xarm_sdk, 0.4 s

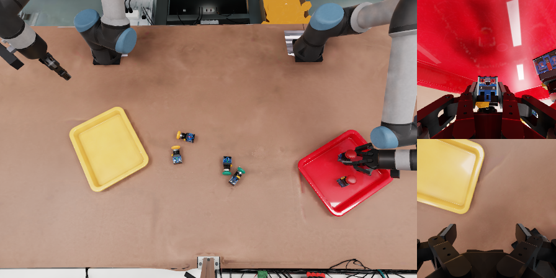R 323 -522 296, -4 2 -100, -65 -76 1, 85. L 594 589 53, -21 -67 -71, 95 -31 1, 29. Camera 812 15 942, -33 -1 -94, 0 100 -1
right.set_servo_cartesian([323.3, -521.7, 295.9, 179.4, 2.4, -40.6])
right.set_gripper_position(850)
left.set_servo_cartesian([593.7, 589.0, 53.1, 178.9, 44.9, 71.2])
left.set_gripper_position(286)

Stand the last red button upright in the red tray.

left.set_servo_cartesian([594.7, 608.8, 42.2, 180.6, 48.3, 76.1])
left.set_gripper_position(0)
